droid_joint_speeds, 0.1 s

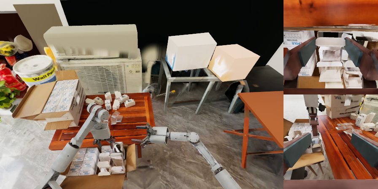R joints 112 -79 -119 -74 84 53 -74, 504 39 117, 25 90 -35, 96 -27 0, 78. L joints -100 -97 123 -101 -6 117 -40, 461 205 37, -12 -4 -99, 6 -100 3, 56. Torso joints 420. Base. Camera 115 0 818, 71 0 -70, 0 -100 0

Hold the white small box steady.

[0.00, 0.00, 0.00, 0.00, 0.00, 0.00, 0.00, 0.00, -0.09, -0.04, 0.00, -0.09, -0.02, 0.18, -0.03, 0.31, 0.000, 0.000, 0.000, 0.00]
